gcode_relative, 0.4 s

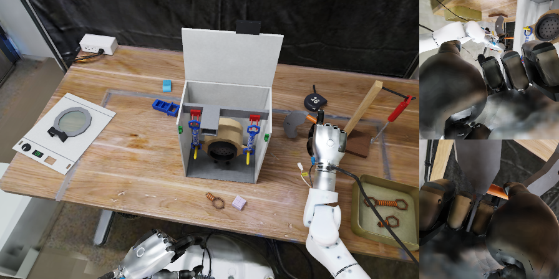R 613 -259 161, 91 10 -40, -41 29 -86, 12, tips 7 -146 239, 7 -166 238, 13 -140 144, 30 -147 140, 45 -146 123. L 178 29 172, 25 -85 -46, 87 -2 50, 36, tips -42 136 239, -41 180 239, -17 145 148, 0 152 138, 18 158 127. Camera 38 -11 887, 54 7 -84, 14 -99 0

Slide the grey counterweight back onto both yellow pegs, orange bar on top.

T1 G91 G1 X-76.5 Y-10.2 Z43.0 A-1.1 B1.7 C5.2 S0.0
T2 G91 G1 X0.0 Y0.0 Z0.0 A0.0 B0.0 C0.0 S38.4
